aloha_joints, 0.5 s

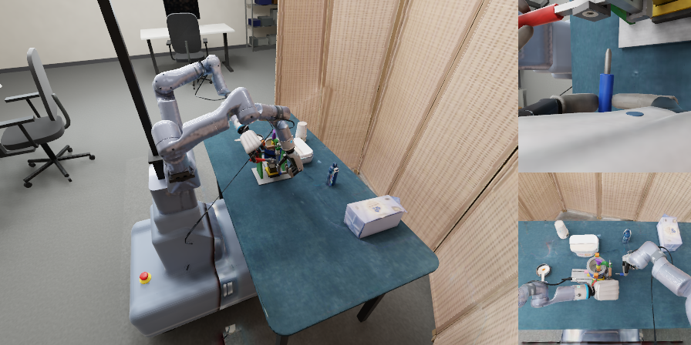R joints 95 -76 9 -55 116 51 -138, 430 -119 127, -67 29 -68, 72 2 -70, 12, tips -6 111 103, -24 127 132, -28 82 82, -48 88 81, -64 89 70. L joints -76 -72 -5 -96 103 37 20, 335 -31 162, 26 -3 -96, -4 -100 2, 13, tips -17 110 100, -2 125 133, 8 89 66, 27 85 67, 45 85 61. Camera 66 -923 873, 24 73 -65, 95 -32 -1
[-1.330, -1.264, -0.079, -1.680, 1.795, 0.646, 0.350, 0.13, -0.017, 0.110, 0.100, -0.002, 0.125, 0.133, 0.008, 0.089, 0.066, 0.027, 0.085, 0.067, 0.045, 0.085, 0.061, 1.659, -1.327, 0.157, -0.958, 2.032, 0.894, -2.417, 0.12, -0.006, 0.111, 0.103, -0.024, 0.127, 0.132, -0.028, 0.082, 0.082, -0.048, 0.088, 0.081, -0.064, 0.089, 0.070]

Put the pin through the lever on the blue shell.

[-1.353, -1.280, -0.055, -1.616, 1.841, 0.678, 0.277, 0.00, -0.017, 0.110, 0.100, -0.002, 0.124, 0.133, 0.008, 0.089, 0.066, 0.027, 0.085, 0.067, 0.045, 0.085, 0.061, 1.659, -1.327, 0.157, -0.958, 2.032, 0.894, -2.417, 0.00, -0.006, 0.111, 0.104, -0.024, 0.128, 0.132, -0.028, 0.082, 0.082, -0.048, 0.088, 0.081, -0.064, 0.089, 0.070]
